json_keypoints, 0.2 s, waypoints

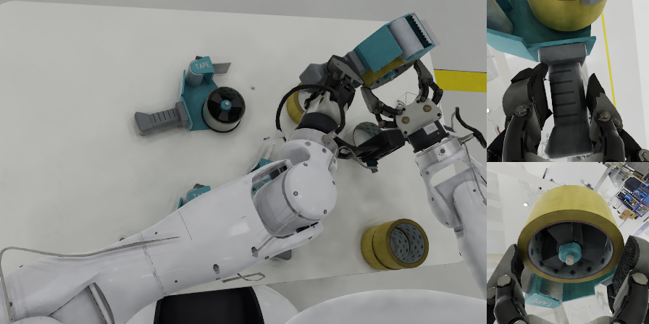R 478 -228 236, 91 40 -5, -38 78 -50, 95. L 456 -113 264, 86 -47 -22, -14 20 -97, 36. Camera 161 205 848, 24 -25 -94, -6 -97 24
{"right": {"points": [368.4, -276.4, 242.9, 499.5, -272.7, 264.9, 456.4, -183.0, 207.9]}, "left": {"points": [352.7, -57.4, 290.7, 451.6, -107.8, 237.2, 459.5, -118.8, 291.1]}}

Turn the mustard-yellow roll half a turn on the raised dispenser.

{"right": {"points": [368.5, -276.9, 243.2, 493.4, -263.0, 240.6, 463.1, -194.7, 234.0]}, "left": {"points": [352.7, -57.3, 290.7, 454.1, -111.3, 254.4, 456.9, -115.2, 273.8]}}
